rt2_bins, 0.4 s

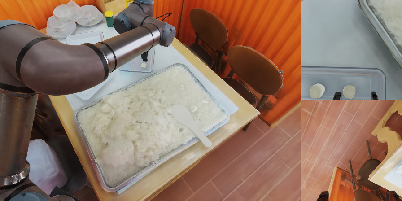R 377 -365 428, 48 -1 -88, -3 100 -3, 88. L 760 352 90, 0 0 -100, -93 -37 0, 45. Camera 128 13 795, 48 24 -84, 44 -90 0

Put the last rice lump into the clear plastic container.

0 128 128 128 128 128 128 0 128 128 128 128 128 128 124
